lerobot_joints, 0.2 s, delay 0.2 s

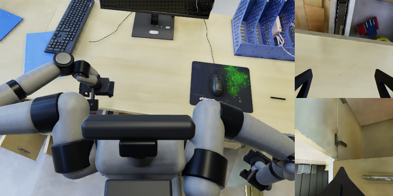R joints 3 80 -76 -78 -65 52 8, 110 -555 -162, 60 -43 -67, 59 81 1, 0. L joints -26 80 -33 -138 -36 -47 -75, 309 185 74, 2 2 -100, 2 100 2, 89. Camera -113 -9 859, 46 -1 -89, -1 -100 1
{"right_j1.pos": 3.3, "right_j2.pos": 80.3, "right_j3.pos": -75.6, "right_j4.pos": -77.9, "right_j5.pos": -65.3, "right_j6.pos": 52.5, "right_j7.pos": 8.0, "right_grip.pos": 0, "left_j1.pos": -25.9, "left_j2.pos": 80.1, "left_j3.pos": -33.4, "left_j4.pos": -137.8, "left_j5.pos": -36.4, "left_j6.pos": -46.6, "left_j7.pos": -75.3, "left_grip.pos": 99}

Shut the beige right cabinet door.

{"right_j1.pos": 3.5, "right_j2.pos": 78.9, "right_j3.pos": -70.0, "right_j4.pos": -62.4, "right_j5.pos": -73.2, "right_j6.pos": 26.9, "right_j7.pos": 4.7, "right_grip.pos": 0, "left_j1.pos": -25.9, "left_j2.pos": 80.1, "left_j3.pos": -33.4, "left_j4.pos": -137.8, "left_j5.pos": -36.4, "left_j6.pos": -46.6, "left_j7.pos": -75.3, "left_grip.pos": 99}
